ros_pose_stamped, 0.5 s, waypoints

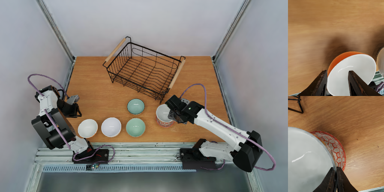R 191 -178 130, 36 2 -93, -34 -93 -15, 3. L 206 387 108, 1 -31 -95, -1 -95 31, 28. Camera -162 6 962, 50 -1 -86, -1 -100 0
right_pose: {position: {x: 0.1909, y: -0.1783, z: 0.1303}, orientation: {x: -0.966, y: 0.182, z: -0.181, w: 0.042}}
right_gripper: {position: 0.0032}
left_pose: {position: {x: 0.2062, y: 0.3868, z: 0.1075}, orientation: {x: 0.988, y: -0.002, z: 0.005, w: 0.155}}
left_gripper: {position: 0.0278}

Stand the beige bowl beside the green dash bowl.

right_pose: {position: {x: 0.2609, y: 0.0141, z: 0.1634}, orientation: {x: -0.982, y: -0.049, z: -0.165, w: 0.082}}
right_gripper: {position: 0.0000}
left_pose: {position: {x: 0.2062, y: 0.3868, z: 0.1075}, orientation: {x: 0.988, y: -0.003, z: 0.005, w: 0.155}}
